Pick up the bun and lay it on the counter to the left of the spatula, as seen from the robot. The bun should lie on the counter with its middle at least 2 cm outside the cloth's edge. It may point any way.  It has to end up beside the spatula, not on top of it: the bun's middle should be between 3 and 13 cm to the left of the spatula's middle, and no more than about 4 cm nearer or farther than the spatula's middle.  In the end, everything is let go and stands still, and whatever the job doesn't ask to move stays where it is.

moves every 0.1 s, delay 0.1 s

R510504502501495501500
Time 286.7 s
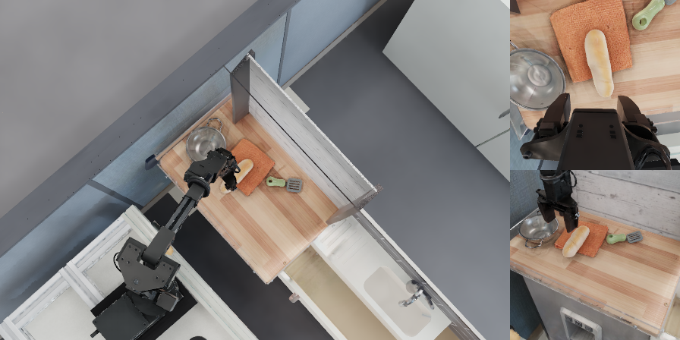C581 R490834296502600497443503582056

R517510504501491501500
R518512503500492502500
R515512502500495502500
R510513501501496501500
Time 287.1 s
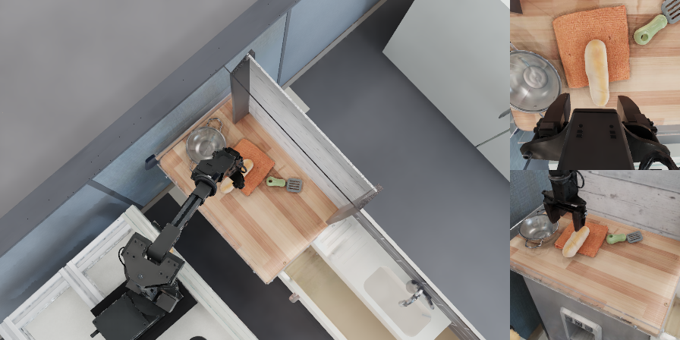C581 R494835297501600498434502575056

R507514501501496501500
R504515501500496502500
R504514500499497502500
R504513500500497501500
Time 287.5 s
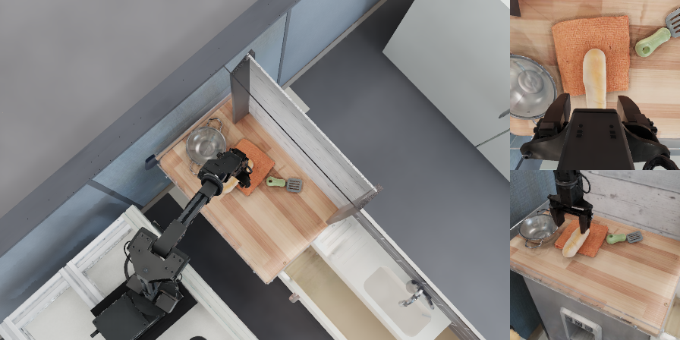C581 R496839298500600499429501571056

R504512501501497501500
R504513500500498501500
R502511500
R501509499
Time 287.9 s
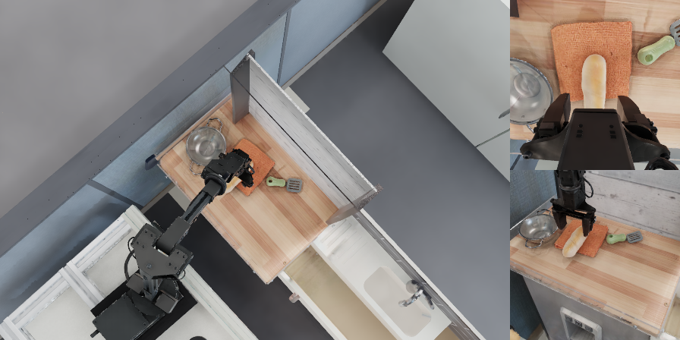C581 R497841298500600500427500568056

R501506500
R501506499
R501505499
R501505499
R501504499
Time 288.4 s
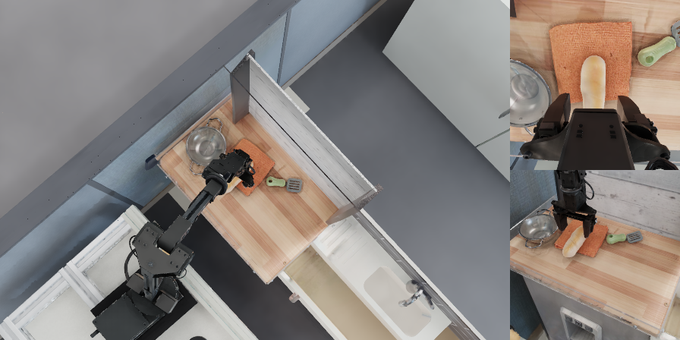C581 R497842298500600500426500568056

R500502500
hold
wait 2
R500507500
R500512500
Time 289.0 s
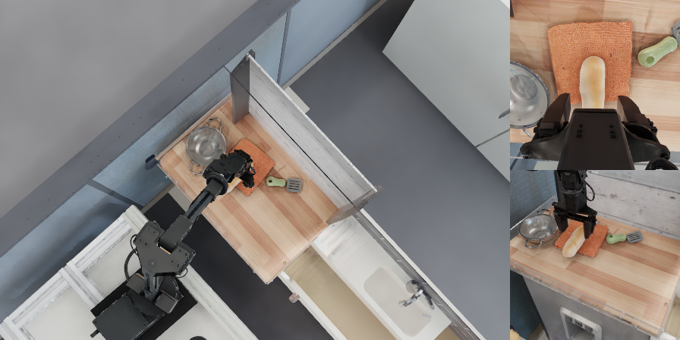C581 R498843298499600500427500568056

R499513499
R499507499
R499506499
R500507499
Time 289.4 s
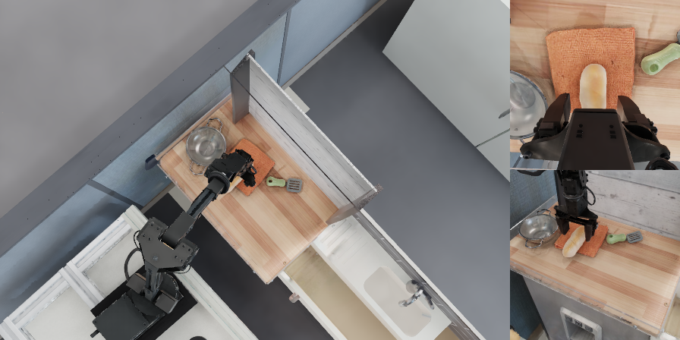C581 R498846299500600501427499568056

R499509499
R498509499
R499509498
R499507499
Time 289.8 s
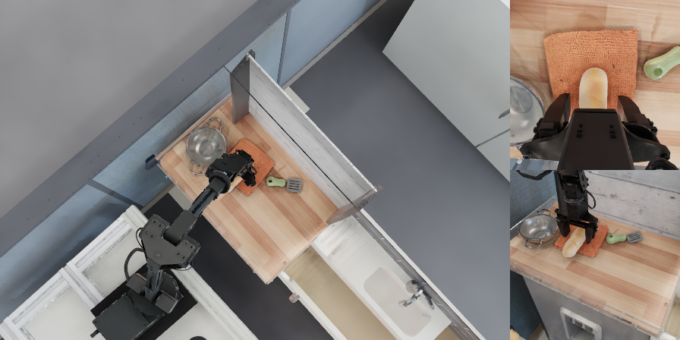C581 R499849300501600502426499568056

R498504498
R499501499
hold
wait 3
R499500499500499500460
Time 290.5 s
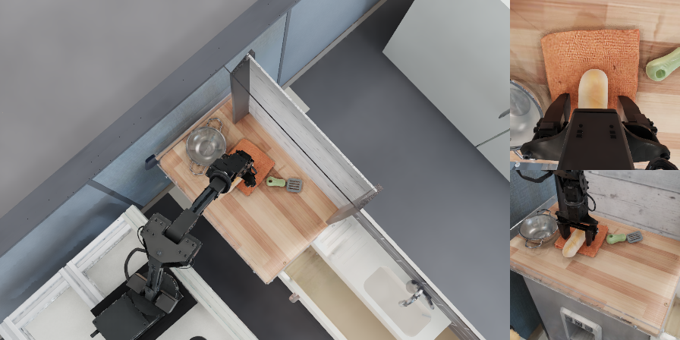C581 R499850299500600501427499568056

R500500500500499500460
R500500500500500500460
R500500500500500500471
R500499500500500500472
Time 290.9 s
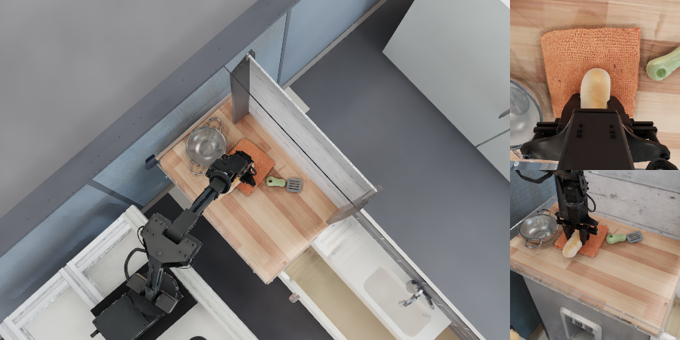C581 R498850299500600501426499567029

R500500500500500500472
hold
R500493500500494498490
R500486500500488495490
R500485501500484493490
R501483504501482491490
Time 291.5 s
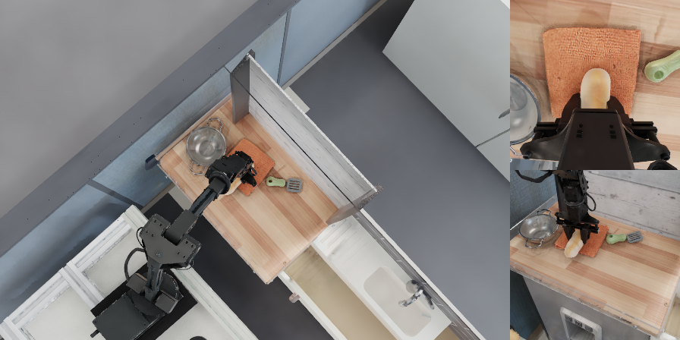C581 R499849299503600501421502561028

R501485506501481491490
R500486509502480491490
R501488511502480490490
R501491512501480490490
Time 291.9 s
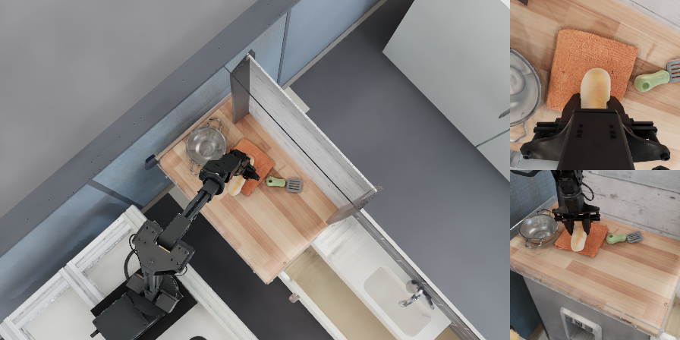C581 R501844300514599503409511540028

R501493513501480491490
R501494514501480491490
R501494515502480491490
R501496515501480491490
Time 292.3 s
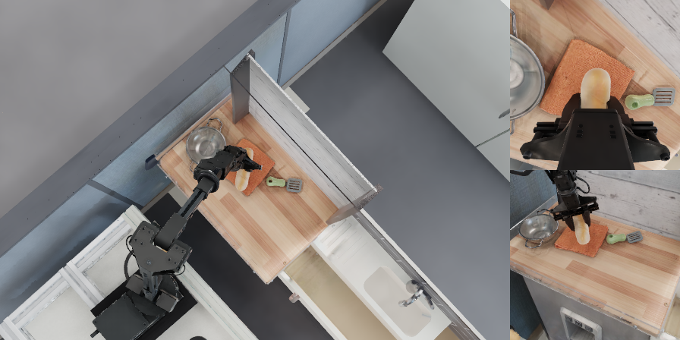C581 R502843303524597509404522515028

R502496514501481491490
R502497514501480491490
R501498514501480491490
R501499513501481491490
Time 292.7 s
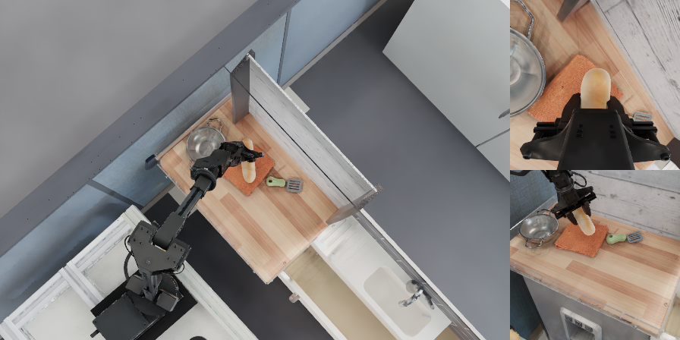C581 R504841308533593518407535491028

R501500513500481491490
R501502512499480491490
R501503512499480491490
R501502512500481492490
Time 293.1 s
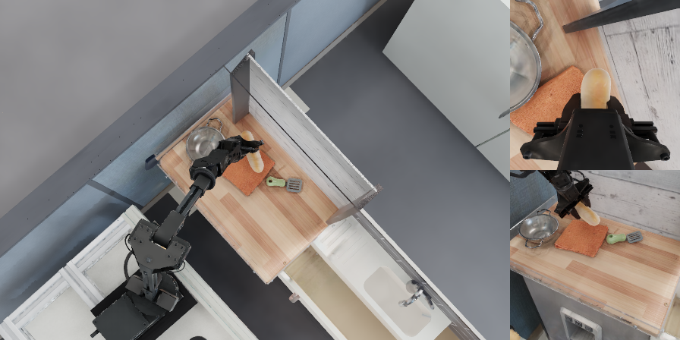C581 R506840313539588529418547468028

R501503511500482492490
R501504509500484493490
R500504507499488495490
R502504505499491496490
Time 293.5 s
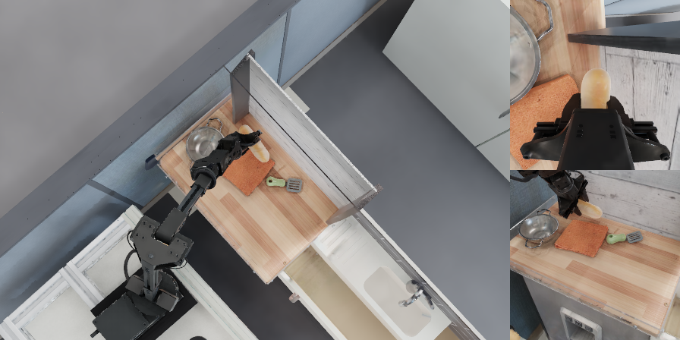C581 R507841318540583538433555450028

R503505505500491496490
R503505506500491496490
R503504505500492496490
R502503502500496498490
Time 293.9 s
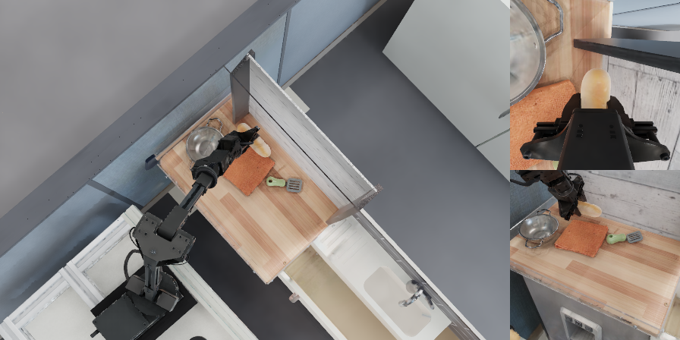C581 R507843320539582543442558442028

R502501500
R502500500
R502500500
hold
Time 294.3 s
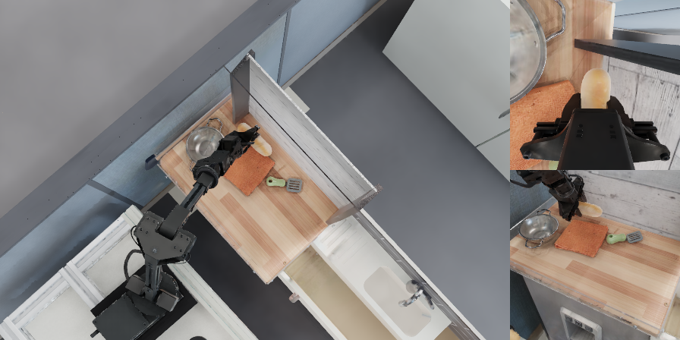C581 R507843320539581544445559441028

R505504502500498499490
R507507504
R508509503499498500490
R507506503
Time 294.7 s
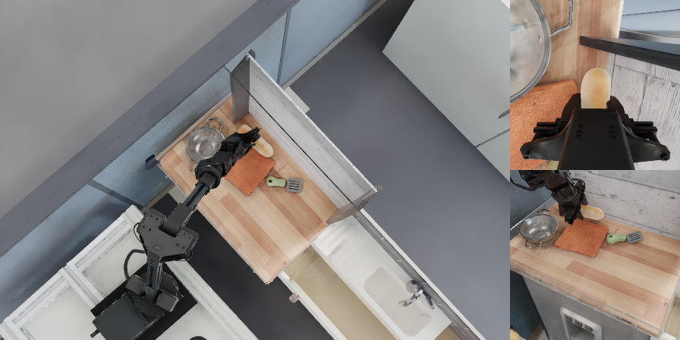C581 R508846320538582543447557438028

R505504503
R504504503
R505506502
R505507503
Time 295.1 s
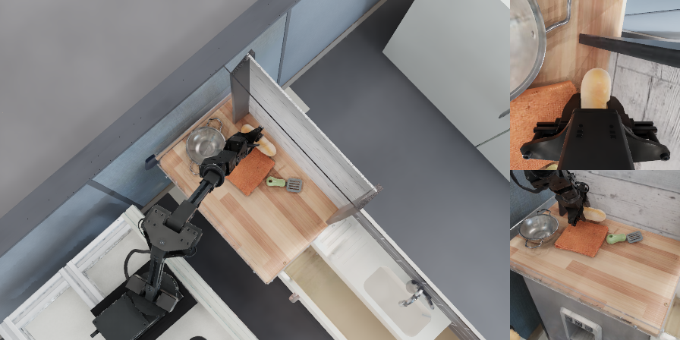C581 R510848321537582543447557437028

R504505503
R503501502
hold
hold
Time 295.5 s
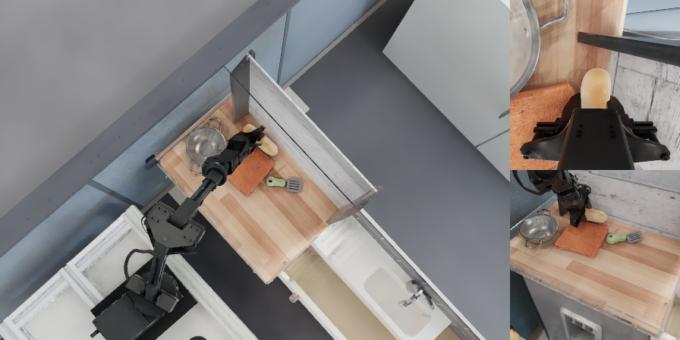C581 R511850321537582543447557437028

hold
hold
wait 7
R499500500500499500514
R499500499500499500511
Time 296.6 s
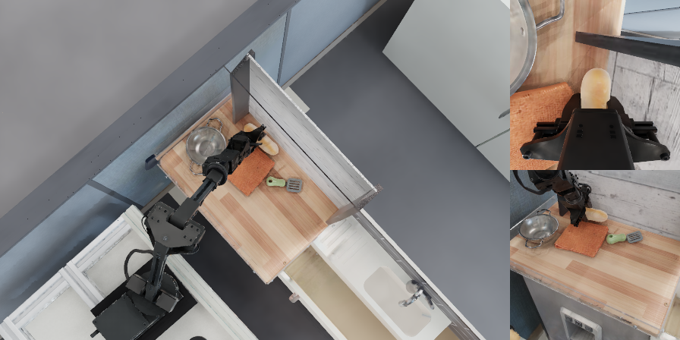C581 R511850322537582544447557437029

R500500499500500500508
hold
hold
hold
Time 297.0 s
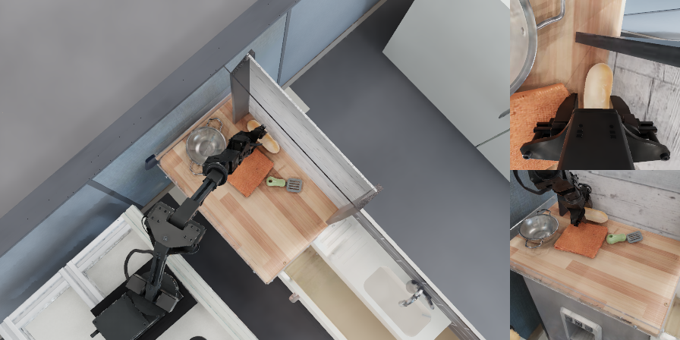C581 R511850322537582544448558437038

hold
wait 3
R501501502501500500484
R503503504500500500484
R502502503500500500491
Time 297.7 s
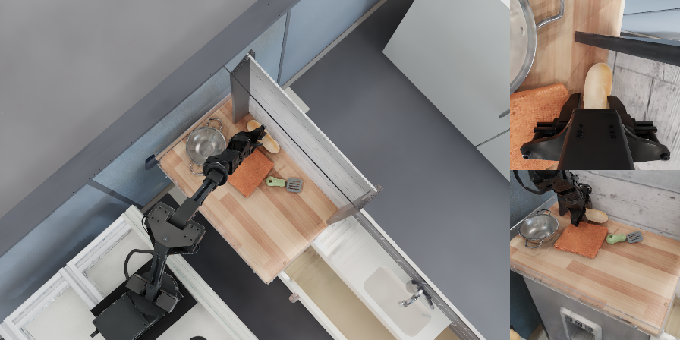C581 R511849322538581544448558438028

R500504501
R498503498
R497501496
R496500495
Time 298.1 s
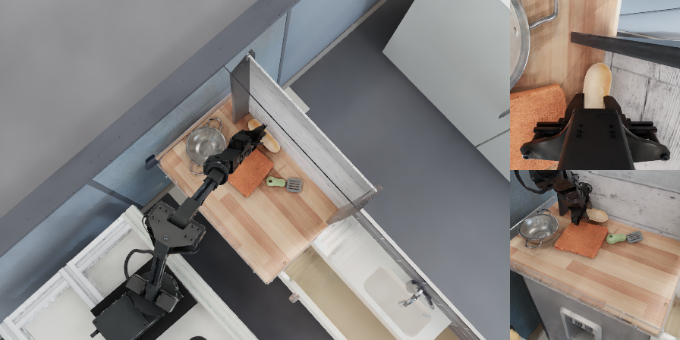C581 R512849322538581545448559438023

R498499497
R498500499
hold
hold
hold
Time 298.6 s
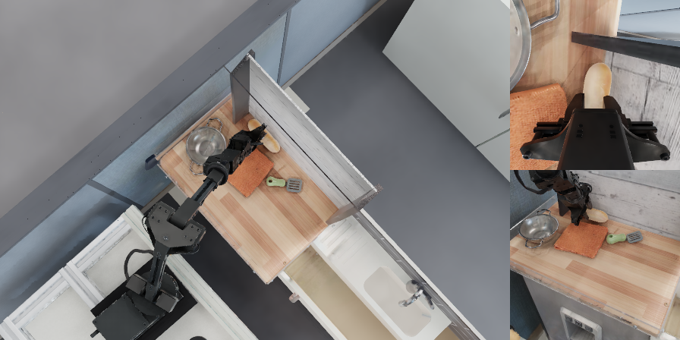C581 R512849322538581545448559438023

hold
hold
hold
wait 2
R501501500500506500511
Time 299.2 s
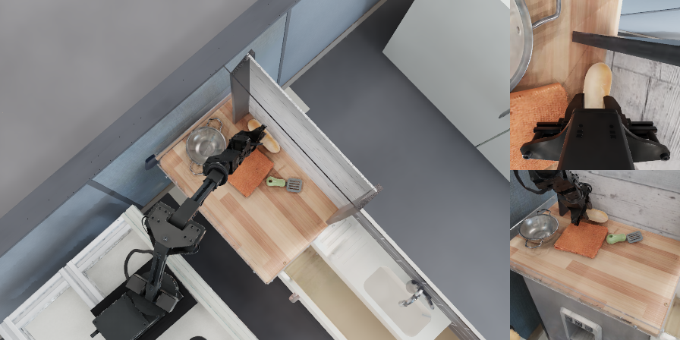C581 R511849322538581545448559438023

R502501501500513500511
R502502504499508500507
R502503507
R501505506
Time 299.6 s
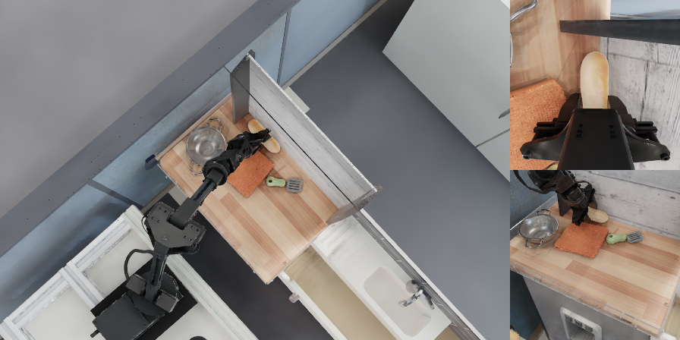C581 R514849321543581540440559446033

R500504504
R499503502
R499501503
R498501503
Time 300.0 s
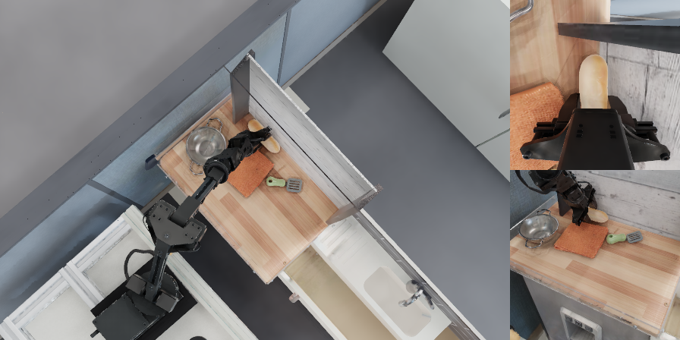C581 R514850321543581540440558446034

R499502502
R499502502
hold
hold
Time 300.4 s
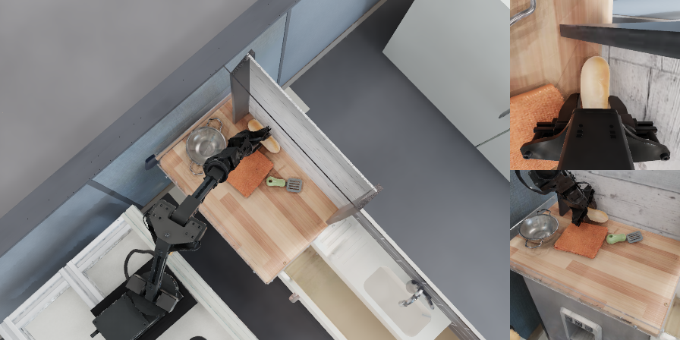C581 R514850321543582539440558445034

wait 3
R500499501502499497494
R501499501504500495494
R499501500503499497488
R498501499501499500488
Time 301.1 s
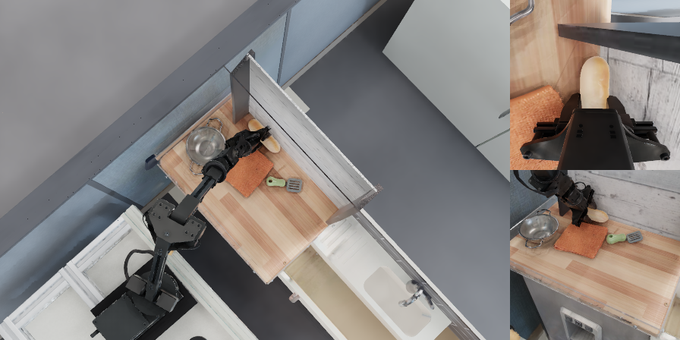C581 R514850322547579540442561446030

R497499497501500501488
R497499494501500501488
R495498493501500500494
R496497493501500500494
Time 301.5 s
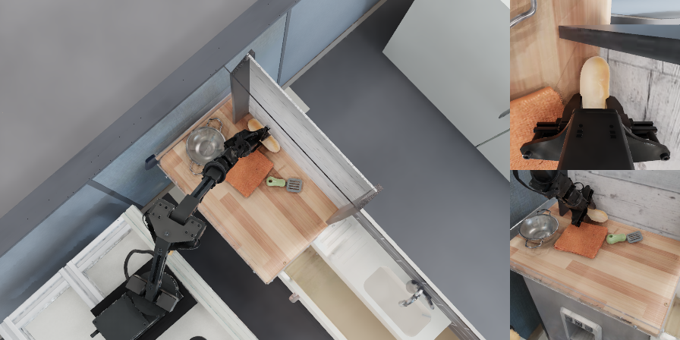C581 R514851322547578542443563447027

R497496495501500500494
R498497497501500501504
R498497499
R499498498
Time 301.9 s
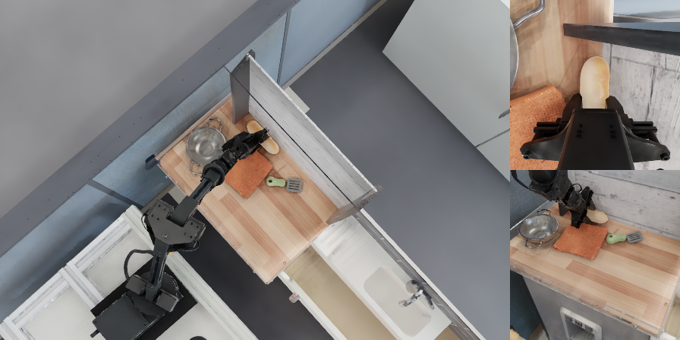C581 R513850321547578542443563447027

R499497498
R499498498
R500498499
hold
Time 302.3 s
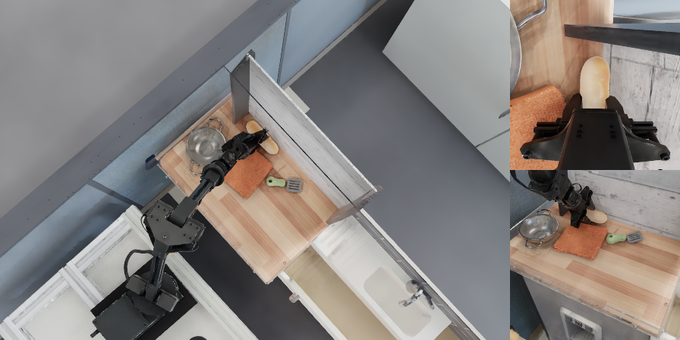C581 R513850321546578542443563447027

hold
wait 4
R502501499497500503500
R505502498493500507500
R506501499494501507500
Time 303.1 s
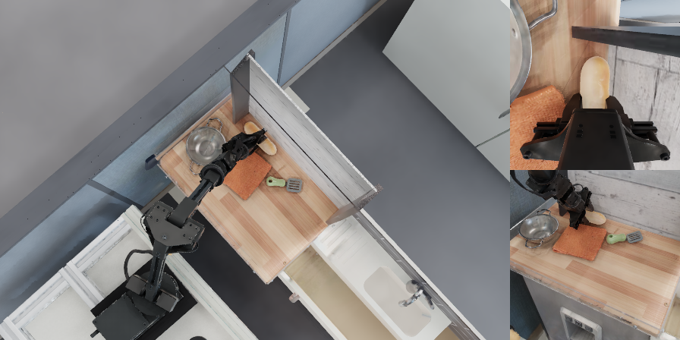C581 R511850320542581541442559443027

R505502499497502504500
R505501499
R503504497
R502504498
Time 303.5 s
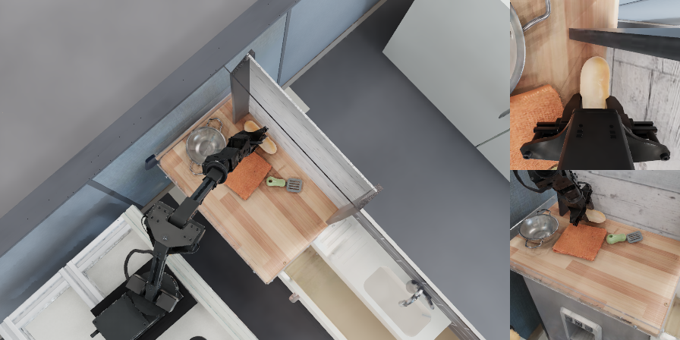C581 R512850321539583539440555442027

R502503498
R502504498
R501502499
hold
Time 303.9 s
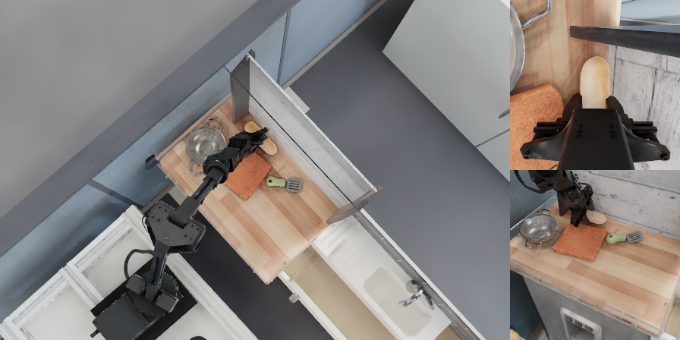C581 R512850320539584538439554442027

hold
hold
R500500500500500500514
R500500500500500500507
hold
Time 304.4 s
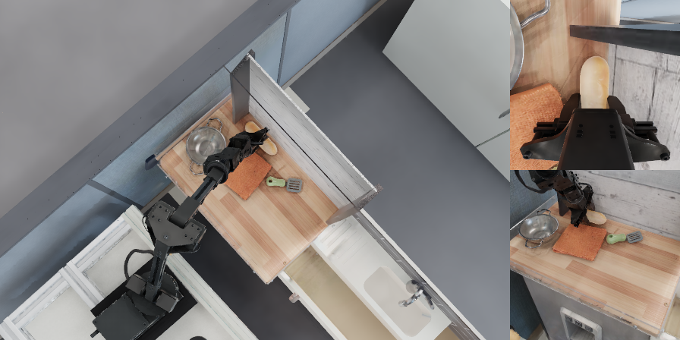C581 R512850320539584538439554442034

hold
hold
hold
hold
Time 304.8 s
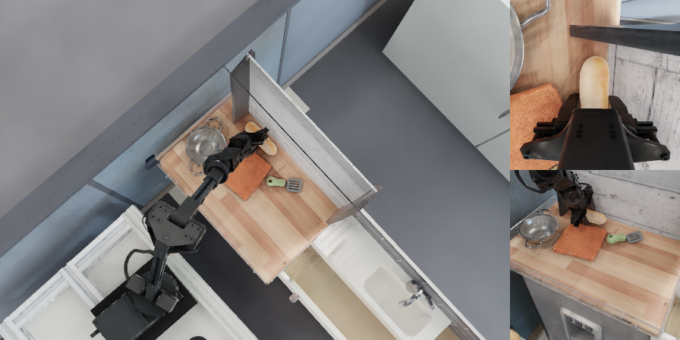C581 R512850320539584538439554442034

R497490495
R494480491
R490465487
R488454486
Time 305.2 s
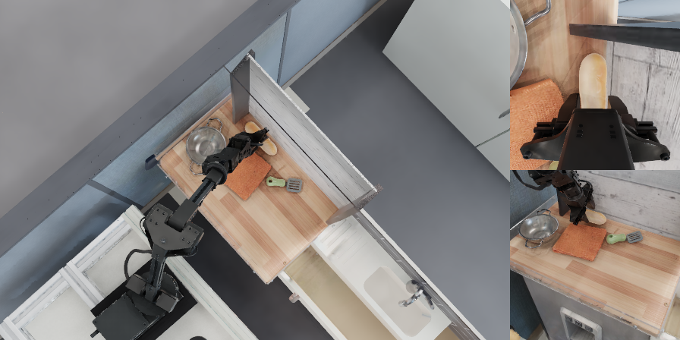C581 R511847319539585537438553442034

R487452485
R487453487
R491470493
R495486499
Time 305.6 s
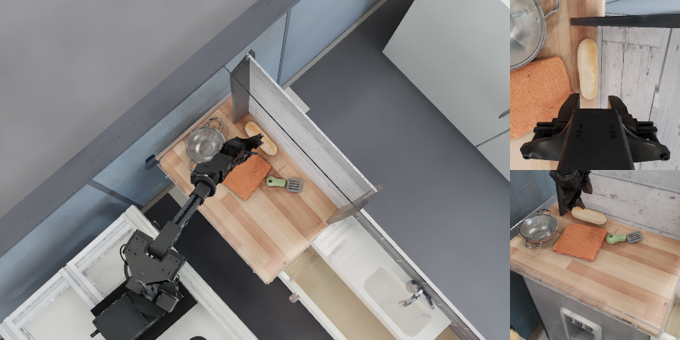C581 R508831312539584537438554443034

R497496500
R497498500
R497498500
R497497500
R498498500
hold
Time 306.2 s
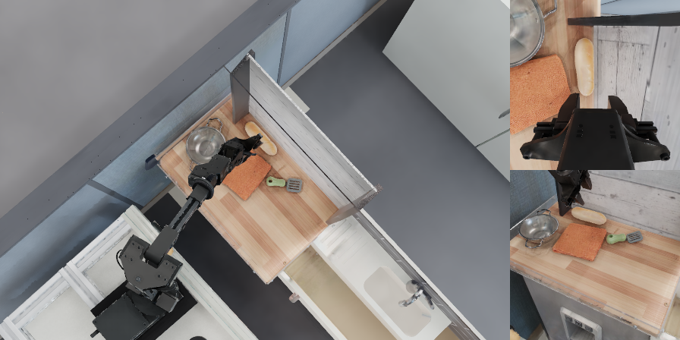C581 R508829312540584538438555444034

hold
hold
hold
hold
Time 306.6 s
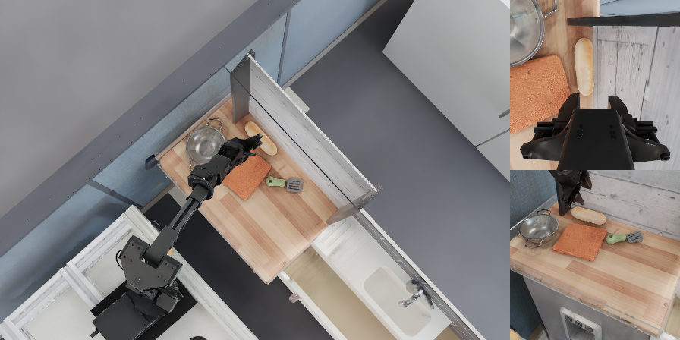C581 R508829312540584538438555444034

hold
hold
hold
hold
